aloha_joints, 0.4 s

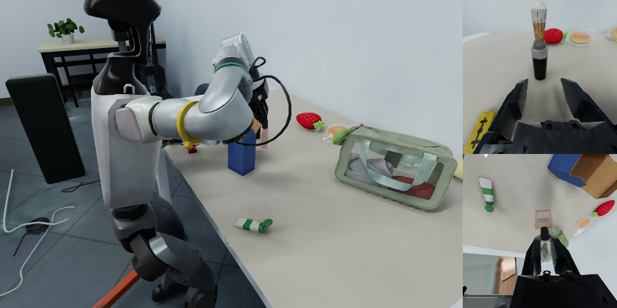R joints -105 -85 62 -32 6 11 90, 272 -140 233, 43 2 -90, 59 75 30, 14. L joints -22 16 -19 4 -28 14 38, 400 157 38, 96 18 -23, 18 -98 0, 53. Camera -60 -638 483, 38 77 -50, 90 -45 0
[-0.392, 0.275, -0.330, 0.076, -0.492, 0.247, 0.667, 0.64, -1.831, -1.480, 1.079, -0.553, 0.104, 0.189, 1.579, 0.16]

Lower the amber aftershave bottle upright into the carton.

[-0.392, 0.275, -0.330, 0.076, -0.492, 0.247, 0.667, 0.62, -1.977, -1.343, 1.172, -0.570, 0.031, 0.051, 1.484, 0.00]
